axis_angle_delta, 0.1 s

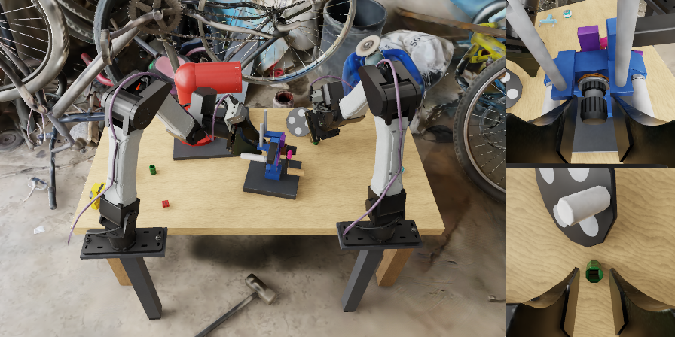R 400 -227 432, 60 23 -76, 35 -94 0, 34. L 262 -30 544, -23 -96 -13, -96 24 -13, 39. Camera -578 26 1402, 66 -3 -75, -4 -100 0

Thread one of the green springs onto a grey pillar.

right position: 0.3 0.1 -0.6; rotation: -0.03 -0.41 0.91 1.1; gripper: 3.4
left position: 0.0 0.0 0.0; rotation: -0.45 -0.88 -0.12 0.1; gripper: 4.0
